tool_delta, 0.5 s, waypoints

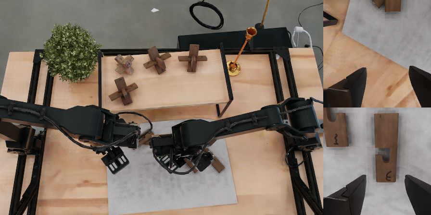R 88 880 167, 3 100 1, -77 3 -64, 42. L -156 798 164, -2 100 0, 60 1 -80, 45. Camera 926, 1 94 35, 100 -1 0

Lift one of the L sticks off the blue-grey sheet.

R492504532499501497501 L500500500500500500501
